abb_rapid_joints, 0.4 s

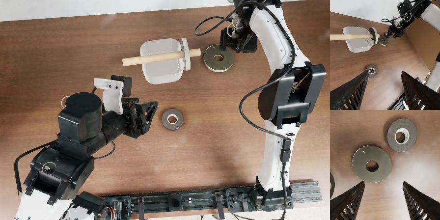R joints 3 137 127 -73 3 12, 498 -233 95, 14 -5 -99, -18 -98 3, 70. L joints -24 52 51 -31 19 -24, 251 73 271, 58 -64 -51, -40 -77 50, 60. Camera 60 30 791, 31 -1 -95, -7 -100 -1
T_ROB_R: MoveAbsJ [3.2,136.5,126.5,-72.8,2.9,11.9], vmax, fine, tool0;
T_ROB_R: g_MoveTo 69.5;
T_ROB_L: MoveAbsJ [-23.9,52.1,50.6,-31.2,19.4,-23.7], vmax, fine, tool0;
T_ROB_L: g_MoveTo 59.6;

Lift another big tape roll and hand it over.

T_ROB_R: MoveAbsJ [2.5,138.1,128.2,-73.0,1.7,10.6], vmax, fine, tool0;
T_ROB_R: g_MoveTo 70.2;
T_ROB_L: g_MoveTo 59.9;
